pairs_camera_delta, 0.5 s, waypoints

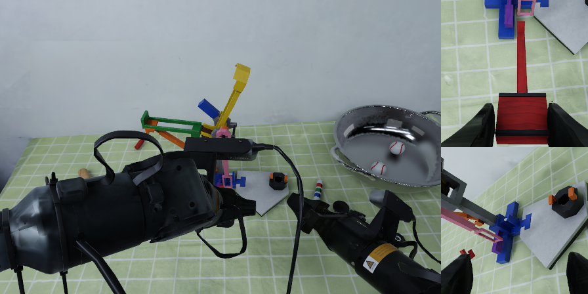R 153 104 476, -40 -32 86, 76 42 51, 60. L -15 97 446, 12 26 96, 99 2 -13, 33. Camera 547, -7 -71 -70

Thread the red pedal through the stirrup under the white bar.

R: position x=+0 y=+0 z=-1 rotation rx=+0.0 ry=+0.1 rz=-0.2 grip=+1 | L: position x=+10 y=-5 z=+17 rotation rx=-0.3 ry=-0.2 rz=+0.4 grip=-33
